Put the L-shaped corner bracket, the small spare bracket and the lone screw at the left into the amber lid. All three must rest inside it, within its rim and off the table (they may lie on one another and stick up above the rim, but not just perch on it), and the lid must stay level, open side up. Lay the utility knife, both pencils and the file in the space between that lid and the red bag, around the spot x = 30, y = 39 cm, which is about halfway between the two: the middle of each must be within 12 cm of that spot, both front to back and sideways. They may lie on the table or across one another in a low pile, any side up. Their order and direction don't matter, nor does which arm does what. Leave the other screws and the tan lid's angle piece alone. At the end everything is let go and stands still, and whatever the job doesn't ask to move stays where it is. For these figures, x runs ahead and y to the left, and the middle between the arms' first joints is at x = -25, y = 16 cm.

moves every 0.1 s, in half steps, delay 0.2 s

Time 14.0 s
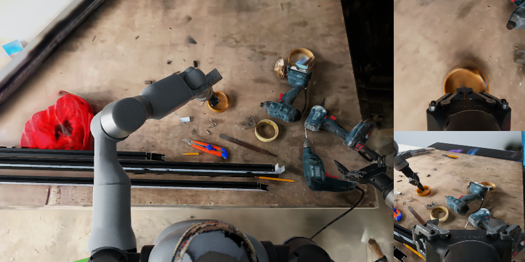C571 R626749321468557576592499540103e627714177 L527813394534592521553499415004e452692322

L499496504
L499496504
hold
hold
hold
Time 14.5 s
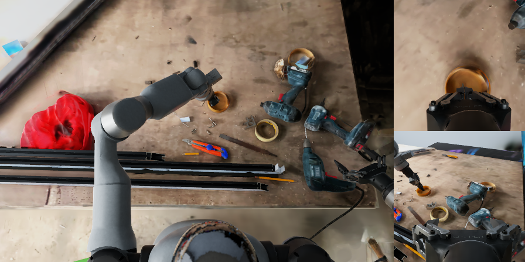C571 R626749321468557576592499540103e627714177 L527813394534592521553500415004e452693322

L500500500500500500528
L500500500500500500528
L496488497500500500521
L493478495500500500506
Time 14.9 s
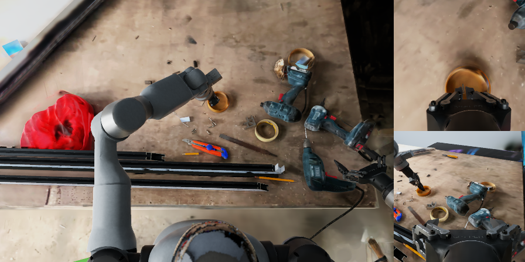C571 R626749321468557576592499540103e627714177 L527812394534592522553500415017e452692322

L491472493
L495480491
L499492494e500482498
L499500494e504490499
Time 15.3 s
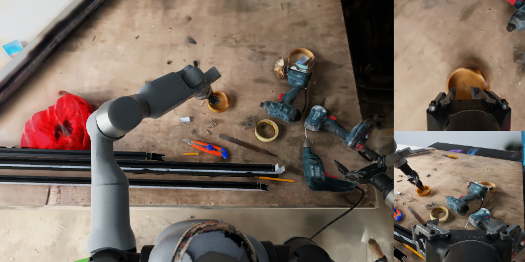C571 R626749321468557576592499540103e627714177 L526808394534591522554501416030e450689321

L499502496
L503502496
L503502496
hold
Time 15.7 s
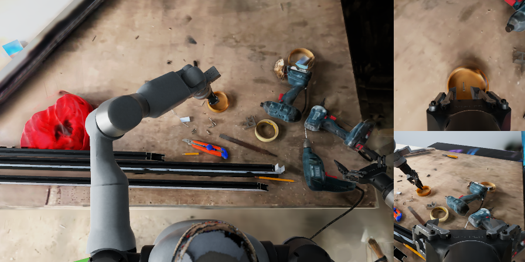C571 R626749321468557576592499540103e627714177 L526807394534591522554500416030e450687321

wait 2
L489496494502506500500e490490499
L462486485506522503500e473468492
L420474467505540507500e454444484
L388472436501552510500e441430476
L373478408494554513500e440428470
L381486399490548515500e449440471
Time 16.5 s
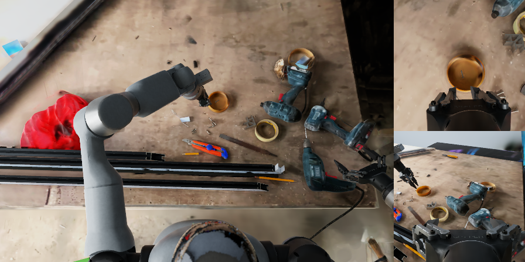C571 R626749321468557576592499540103e627714177 L515804389536592517534504406030e444680319

L419492424490530511500e466462479
L468498465494512503500e487486492
L495500489
hold
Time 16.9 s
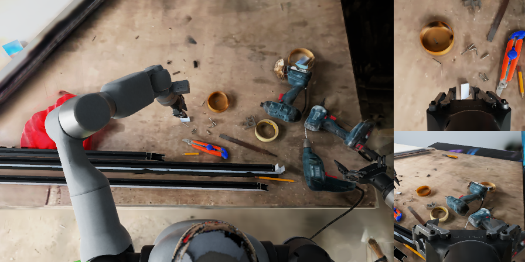C571 R626749321468557576592499540103e627714177 L495801373531595502506501400030e435669314

hold
hold
L500524502e503514506
L500568500502498500500e506544515
L499582496e508552517
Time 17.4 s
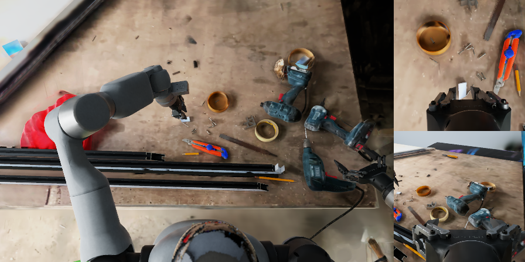C571 R626749321468557576592499540103e627714177 L495802372531595502505500400030e435670314

L499546492e505530511
L499506506
L499496508
L501498504
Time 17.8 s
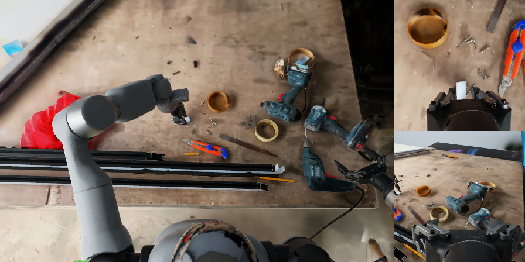C571 R626749321468557576592499540103e627714177 L495813371531595502506500400030e436677317

hold
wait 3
L500498502500498500469
L500498502500498500469
L500500500500500500480
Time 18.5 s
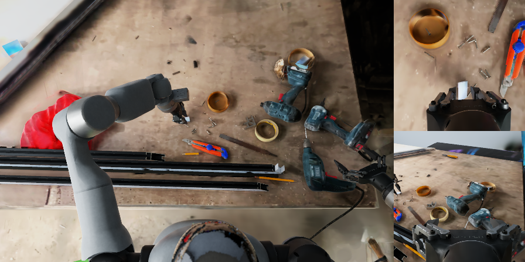C571 R626749321468557576592499540103e627714177 L495813372531595502506500400025e436677317

L500500500500500500482
L500500500500500500482
L500500500500500500482
L502490502
L505478505
L509470505
L512470504
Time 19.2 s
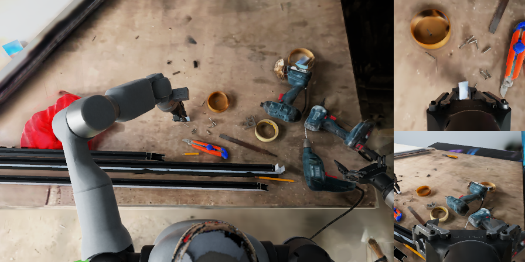C571 R626749321468557576592499540103e627714177 L495811372531595503506501400019e436676316

L510478501e488500496
L506490499e486506498
L503500496
L499504496
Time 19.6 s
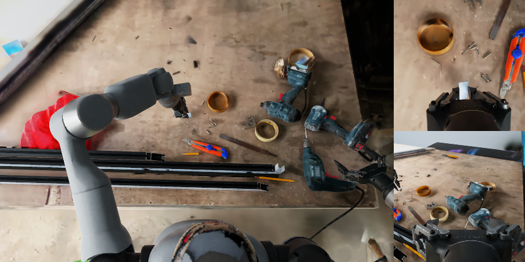C571 R626749321468557576592499540103e627714177 L497806374531595503506501400019e435674316

L499502496
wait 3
L516498516502494498490e510504503
L557490558507476495490e529518512
L599480600509458491490e550534521
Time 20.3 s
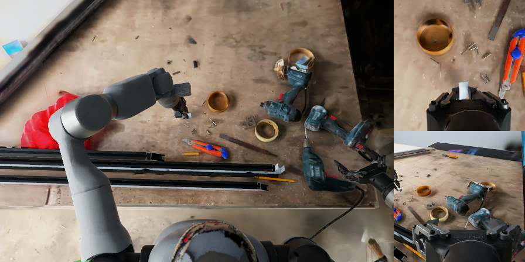C571 R626749321468557576592499540103e627714177 L497806374531595503507501400019e436675316

L622472612510448487490e564544523
L616474599504446488490e564546521
L592482567497456490490e556542516
L557488540499472494490e537528509
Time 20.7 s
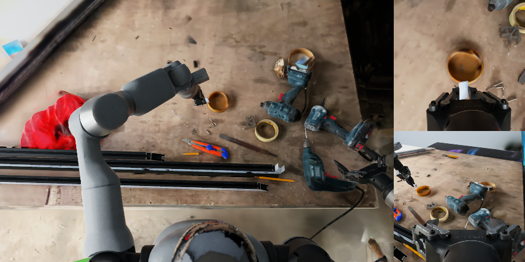C571 R626749321468557576592499540103e627714177 L517802391534593517538503408019e444681319

L517494521500488498490e514510502
L505498507
L499500504
hold
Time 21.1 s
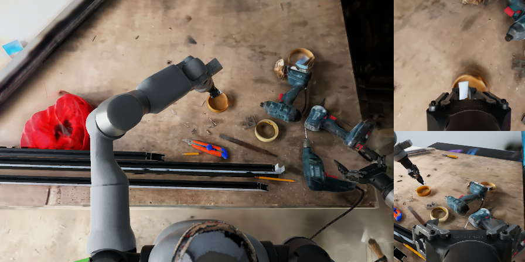C571 R626749321468557576592499540103e627714177 L527800397534591522553500415019e451686321

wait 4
L500520502e506514503
L502556502e513540506
L498568500e513546506
L496538499e508526503
L497504506
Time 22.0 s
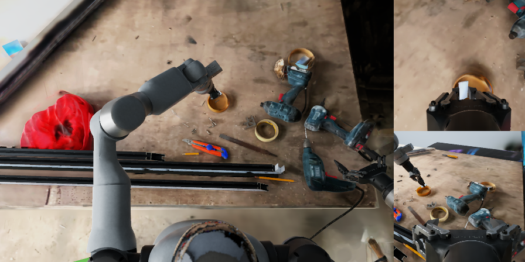C571 R626749321468557576592499540103e627714177 L527807398534591522553500415019e452690322

hold
hold
hold
hold
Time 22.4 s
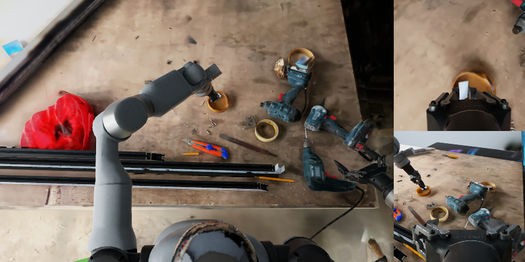C571 R626749321468557576592499540103e627714177 L527810398534591522554500416019e453693322

L500498502500500500514
L500498502500500500506
L500486500
L500476500
L500468502
L498470500e503470496
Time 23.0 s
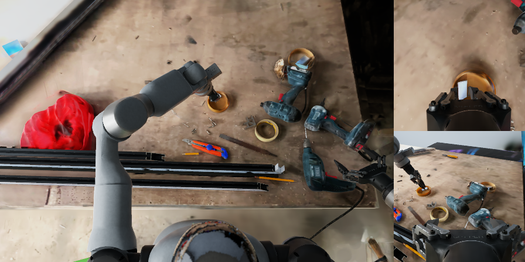C571 R626749321468557576592499540103e627714177 L527809398534591522553500416025e453692322

L500478498e505474497
L500492498
L501502494
L501502496
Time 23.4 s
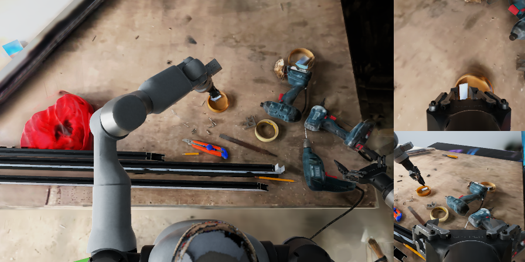C571 R626749321468557576592499540103e627714177 L527803399534591522554500416024e453687321

hold
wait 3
L501500490502506502500e498494500
L505500462503520505500e492482497
L509500422503538506500e483468494
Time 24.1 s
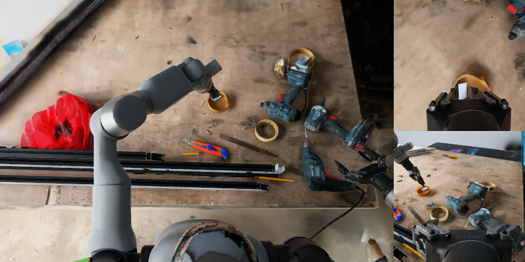C571 R626749321468557576592499540103e627714177 L527804398534591522553501415024e453686321

L504502383501554508500e475458491
L498504348499566510500e472450486
L490504325497572510500e470446484
L479504315493572509500e470448482
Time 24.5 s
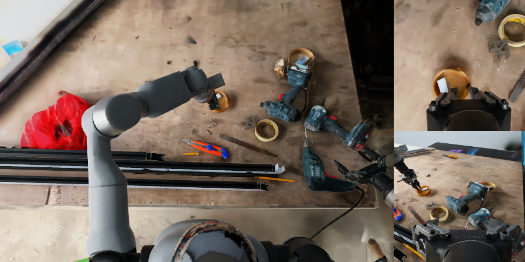C571 R626749321468557576592499540103e627714177 L528803382535593514524506403024e449680320

L465502326491564509500e472456482
L465498358493550507500e476464485
L474498408495530503500e485476490
L489498460496512501500e495490495
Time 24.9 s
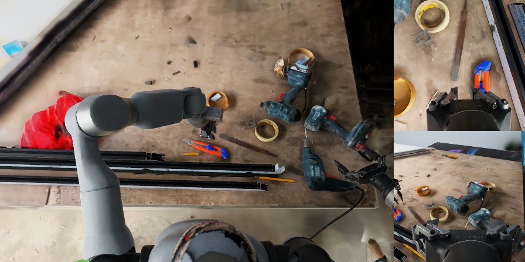C571 R626749321468557576592499540103e627714177 L523804348531595495475502403024e444671317

L495500491
hold
hold
hold
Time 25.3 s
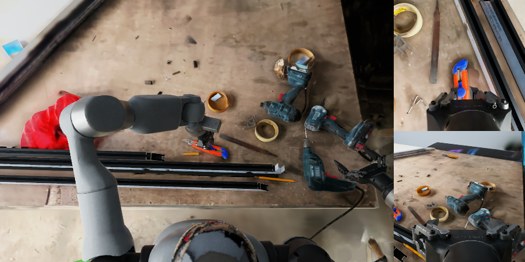C571 R626749321468557576592499540103e627714177 L521804339529595489467500406024e443668316

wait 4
L500508500502500500522
L500514500502500500522
L501518496498500500516e481530505
L499518496e477536507
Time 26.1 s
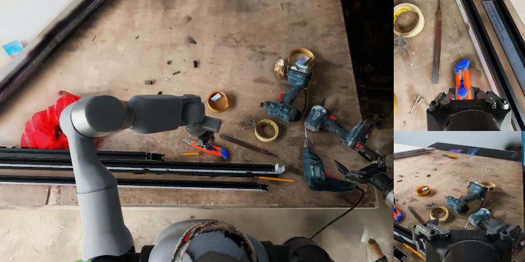C571 R626749321468557576592499540103e627714177 L521804340529595491467501406036e442669316

L500514498
L502510498
L502510500
L500510500e481526504
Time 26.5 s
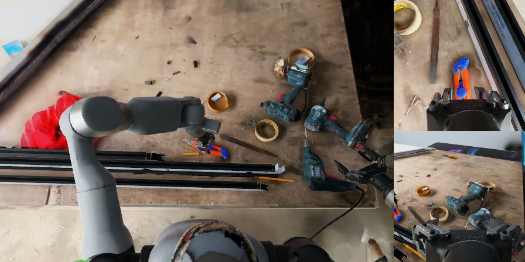C571 R626749321468557576592499540103e627714177 L521807340529595490467500406047e440674317

L500510500e479530503
L503510496
L502508498
L500510500500498500500
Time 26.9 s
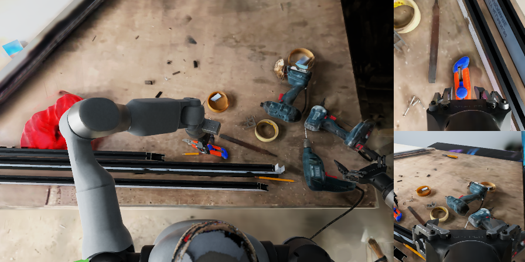C571 R626749321468557576592499540103e627714177 L521809340529595490467500406047e438678317

L500510500
L500510498e488520502
L500510500e488522502
L500510498
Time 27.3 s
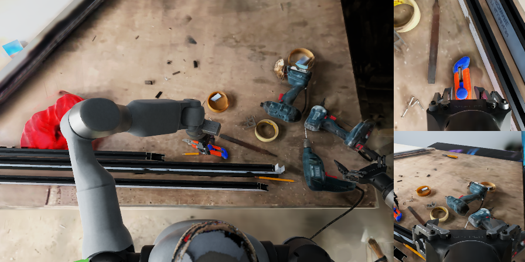C571 R626749321468557576592499540103e627714177 L521811340529595490467500406047e438680318

L500506500
hold
hold
hold
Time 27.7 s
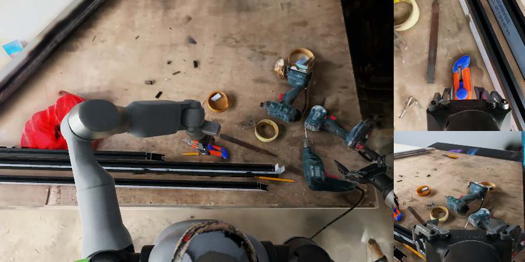C571 R626749321468557576592499540103e627714177 L521813340529595490467500405047e436683318

hold
L500502500500500500460
L500500500500500500460
L500500500500500500464
L500500500500500500465
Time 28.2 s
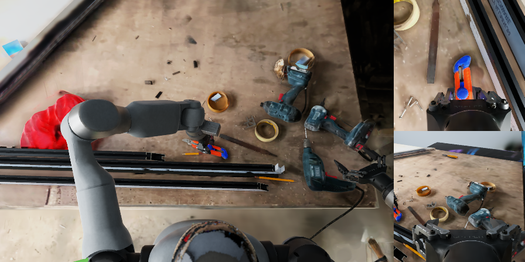C571 R626749321468557576592499540103e627714177 L521813340529595490467500405036e436683318

L500500500500500500465
L496488501
L492478503
L491470505
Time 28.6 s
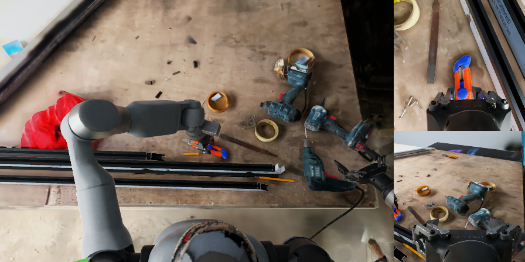C571 R626749321468557576592499540103e627714177 L521813340529595490467500405036e436682318

L494470503
L495474503
L498484502
L500494498
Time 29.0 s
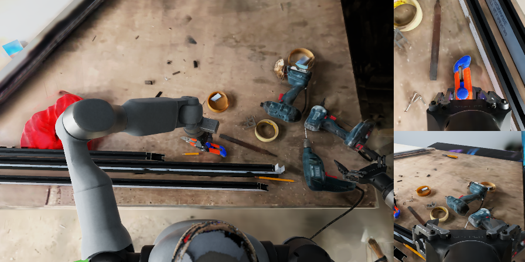C571 R626749321468557576592499540103e627714177 L520808341529595490467500405036e435679317

L501498496
hold
hold
hold
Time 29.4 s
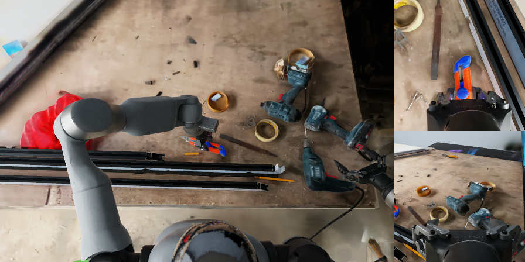C571 R626749321468557576592499540103e627714177 L519807341529595490467500405036e434678316

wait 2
L494498511500494500490e496498497
L475496539502478500490e483496494
L443496581502458500490e465492487
L406494614502440498490e452490481
L372492638504426501490e443488474
L337490643504416503490e436490469
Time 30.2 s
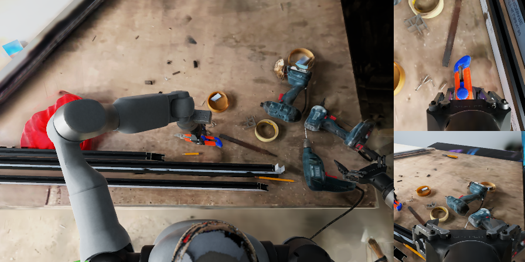C571 R626749321468557576592499540103e627714177 L512806351532595496489500401036e429677314

L314486636504412503490e434490465
L292486619502414502490e435490461
L290486592502418502490e439494459
L297488567500426502490e445496460
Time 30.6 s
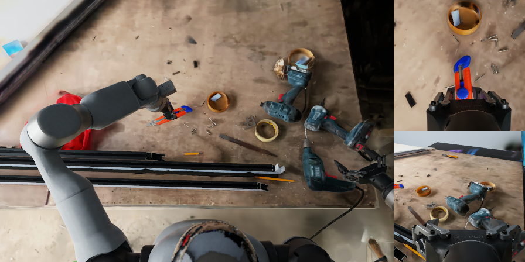C571 R626749321468557576592499540103e627714177 L478803377528595516548501412036e416675308

L327490541498438500490e454498466
L365492526500454502490e467498473
L417494513500474502490e482498483
L467498506500490500490e493498493
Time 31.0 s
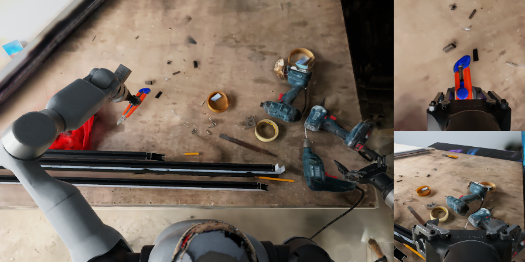C571 R626749321468557576592499540103e627714177 L440801388517595526585500447036e406675301

L492498503
L496500501
L496500501
L498500502
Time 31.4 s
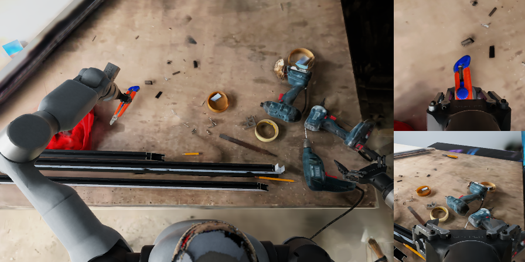C571 R626749321468557576592499540103e627714177 L434801389514595527589500454036e404675299

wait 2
L498524502e505512509
L498566502e511536522
L499582496e513544524
L497548495e508526513
L497508504
L499498504
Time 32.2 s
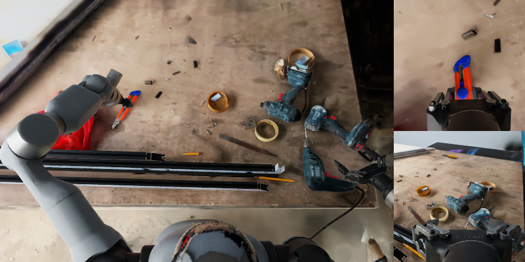C571 R626749321468557576592499540103e627714177 L433812389514595527589500454036e405680302

hold
hold
L502498500500500500514
L502498500500500500510
L502486500500500500508
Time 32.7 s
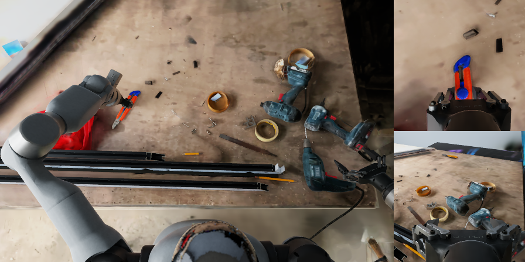C571 R626749321468557576592499540103e627714177 L433812389514595527589500454036e406681303

L502478500e522464505
L500470500e525456505
L497472495
L499484494
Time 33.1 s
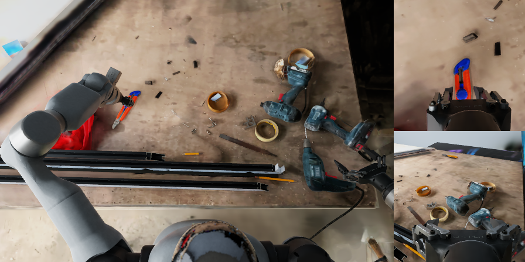C571 R626749321468557576592499540103e627714177 L433809390515595528589500454045e407677303

L503496494
L499502494e512490504
L499502496e512490504
hold
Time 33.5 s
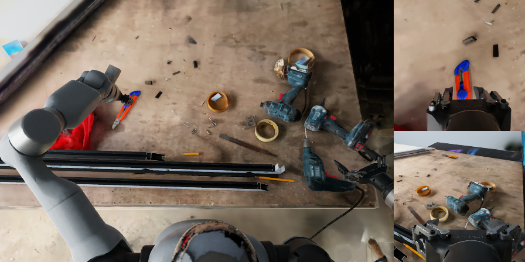C571 R626749321468557576592499540103e627714177 L433805390514595528589500454045e409674303

hold
hold
L501502496
hold
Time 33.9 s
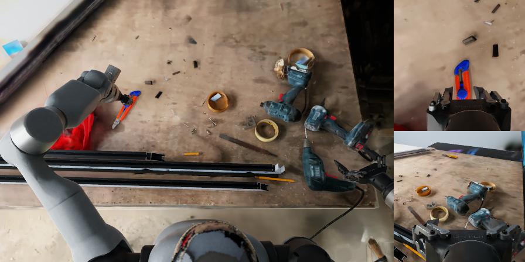C571 R626749321468557576592499540103e627714177 L433805390514595527589500454045e410673303

hold
hold
hold
L529498494500508502500e510494503
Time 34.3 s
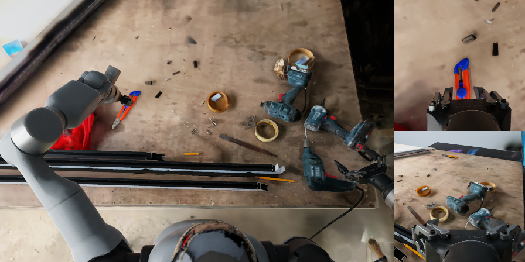C571 R626749321468557576592499540103e627714177 L433806389514595527589500454045e411672304

L601494469497530504500e532482515
L689488431493558505500e561466524
L742484382489578509500e585454528
L742488335488590513500e599448526
L711492303488592515500e604448518
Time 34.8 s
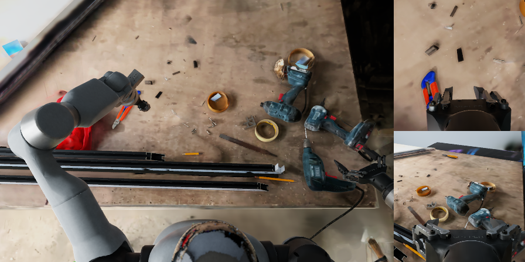C571 R626749321468557576592499540103e627714177 L458804381516597520572503430045e419667306

L655498299488586516500e598454509
L598500330490570515500e578464503
L547502389495542509500e549478499
L515500452497516504500e518490498
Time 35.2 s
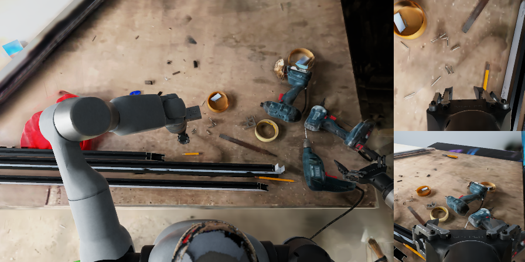C571 R626749321468557576592499540103e627714177 L497802346513599504517502401045e438658310

L501500490
hold
hold
hold
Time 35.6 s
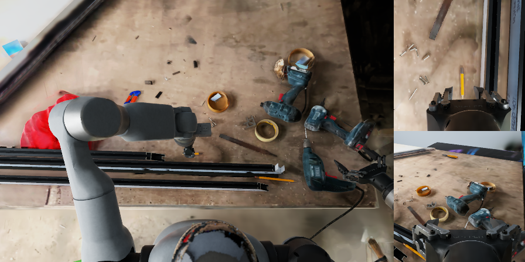C571 R626749321468557576592499540103e627714177 L501802335510599500504500400045e444656310

L500508500500500500474
L500518500500500500474
L500522500500500500482
L500520500500500500495
L500518502
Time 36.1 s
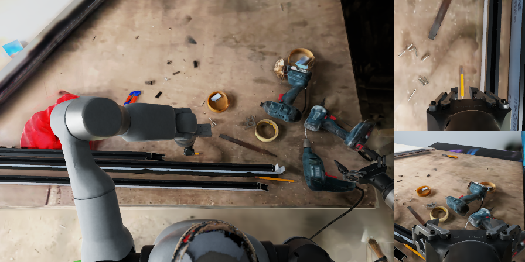C571 R626749321468557576592499540103e627714177 L501804335510599500504500400022e444657311

L500516502
L500514502
L500514500
L498514500
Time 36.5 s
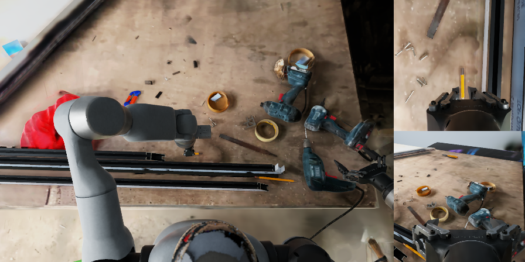C571 R626749321468557576592499540103e627714177 L501807335510599500504500400019e445659312

L498512500
L500510502
L500512502
L500512502
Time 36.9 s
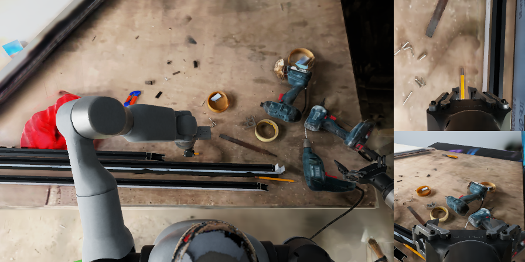C571 R626749321468557576592499540103e627714177 L501810335510599500504500400019e445661313

L498512500
L500510500
L500512500
L500512502
